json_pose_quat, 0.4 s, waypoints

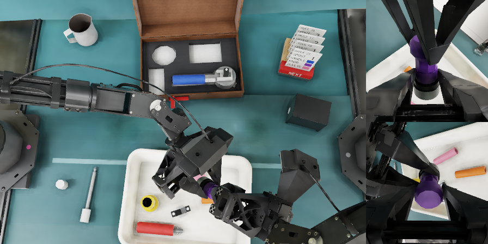R -111 -75 181, 41 52 -75, -16 -77 -62, 37. L -96 -49 153, -59 -50 -63, -70 70 10, 29. Camera -159 -11 792, 30 3 -95, 2 -100 -2
{"right": {"position": [-0.111, -0.075, 0.181], "rotation": [0.306, -0.925, 0.144, -0.171], "gripper": 0.037}, "left": {"position": [-0.096, -0.049, 0.153], "rotation": [0.412, 0.365, -0.826, 0.121], "gripper": 0.029}}

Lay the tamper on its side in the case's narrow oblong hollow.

{"right": {"position": [-0.111, -0.075, 0.180], "gripper": 0.051}, "left": {"position": [-0.096, -0.050, 0.153], "rotation": [0.415, 0.369, -0.823, 0.115], "gripper": 0.000}}
